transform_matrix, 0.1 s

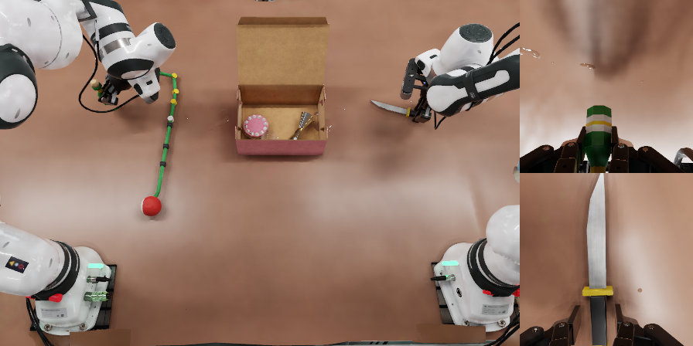R 477 -467 15, 0 0 -100, 95 -32 0, 41. L 517 506 78, -2 71 -70, -100 -2 0, 29. Camera -121 20 1020, 37 1 -93, -1 -100 -1
right matrix: 0.316 0.949 0.004 0.477 0.949 -0.316 0.002 -0.467 0.003 0.003 -1.000 0.015; gripper: 0.041
left matrix: 0.012 -1.000 -0.016 0.517 -0.704 -0.019 0.710 0.506 -0.710 0.002 -0.704 0.078; gripper: 0.029

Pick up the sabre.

right gripper: 0.001
left matrix: -0.015 -1.000 -0.010 0.511 -0.756 0.005 0.654 0.485 -0.654 0.017 -0.756 0.083; gripper: 0.000
